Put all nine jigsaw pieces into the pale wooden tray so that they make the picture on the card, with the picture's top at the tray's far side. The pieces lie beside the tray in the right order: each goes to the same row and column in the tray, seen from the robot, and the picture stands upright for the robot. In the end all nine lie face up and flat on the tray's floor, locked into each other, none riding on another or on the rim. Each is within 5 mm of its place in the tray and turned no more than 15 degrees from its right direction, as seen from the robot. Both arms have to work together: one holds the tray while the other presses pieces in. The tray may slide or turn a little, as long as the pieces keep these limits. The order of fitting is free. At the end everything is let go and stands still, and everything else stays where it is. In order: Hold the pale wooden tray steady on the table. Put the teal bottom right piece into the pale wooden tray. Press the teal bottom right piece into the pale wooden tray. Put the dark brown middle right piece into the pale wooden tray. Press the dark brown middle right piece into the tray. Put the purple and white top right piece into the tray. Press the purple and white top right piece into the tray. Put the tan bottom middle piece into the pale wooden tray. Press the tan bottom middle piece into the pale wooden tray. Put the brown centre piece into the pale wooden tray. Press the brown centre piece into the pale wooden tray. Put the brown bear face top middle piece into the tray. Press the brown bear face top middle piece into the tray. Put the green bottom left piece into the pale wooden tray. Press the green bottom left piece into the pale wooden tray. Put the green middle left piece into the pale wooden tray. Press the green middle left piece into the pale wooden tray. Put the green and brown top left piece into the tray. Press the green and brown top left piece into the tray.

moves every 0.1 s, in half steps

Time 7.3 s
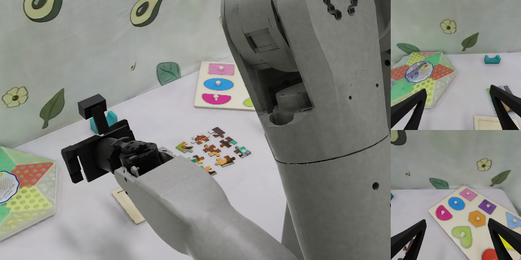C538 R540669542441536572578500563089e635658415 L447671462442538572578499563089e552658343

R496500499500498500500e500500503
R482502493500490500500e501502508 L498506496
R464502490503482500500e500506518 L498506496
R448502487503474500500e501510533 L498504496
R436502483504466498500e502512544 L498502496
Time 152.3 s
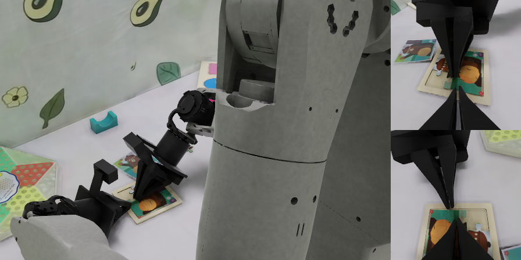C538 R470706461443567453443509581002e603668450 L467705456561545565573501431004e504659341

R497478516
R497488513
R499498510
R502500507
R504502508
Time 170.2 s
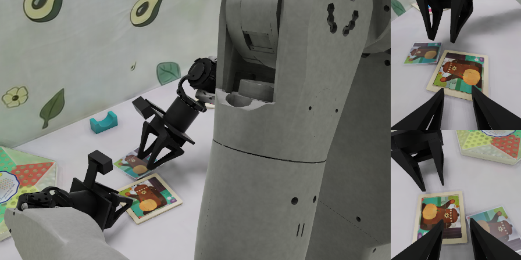C538 R474694476440568458449508586038e607667461 L465700456559546566575499433039e503658339

R519494511e511500491 L483474501
R516496509 L485474503504498501500
R513496503 L486472504
R513496506 L486472504
R512498505 L490476505504498498500
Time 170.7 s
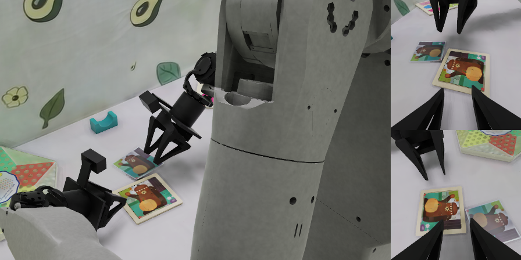C538 R477693478440568458450509586038e609667461 L462698455558547567576499435039e502657338

R512498508 L488476505
R513498506 L489478504
R510498503 L490480505
R507500501 L494480508
R504500498 L496480507
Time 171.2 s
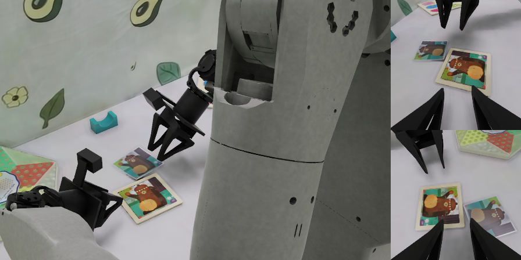C538 R478692480440569459450508586038e610667461 L460698454557547567576499436039e501657338

R504500495e500502487 L498480506
R503502497e500502487 L498482506
R501502496 L498488506
R497498495 L499490504
L500492503
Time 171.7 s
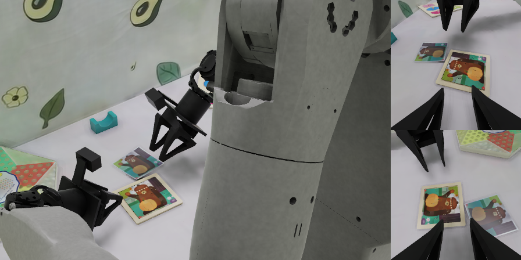C538 R479692480440568458450509586038e611667460 L460696454558545568576499435039e501657338

L499494502
hold
hold
hold
hold
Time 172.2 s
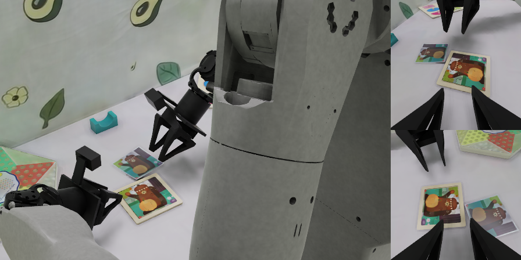C538 R479692480440568458450509586038e611667460 L460696454558545568576499435039e501657338

hold
hold
hold
hold
hold
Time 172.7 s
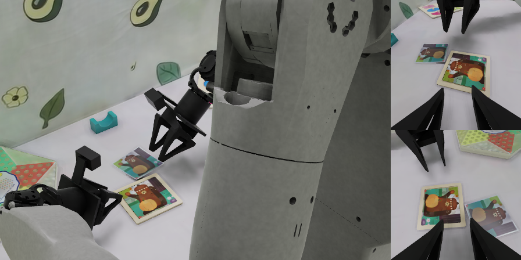C538 R479692480440568458450509586038e611667460 L460696454558545568576499435039e501657338

hold
hold
hold
hold
hold
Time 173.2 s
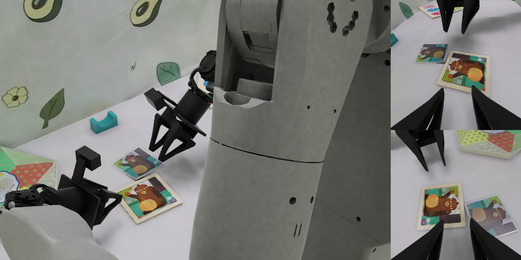C538 R479692480440568458450509586038e611667460 L460696454558545568576499435039e501657338

done
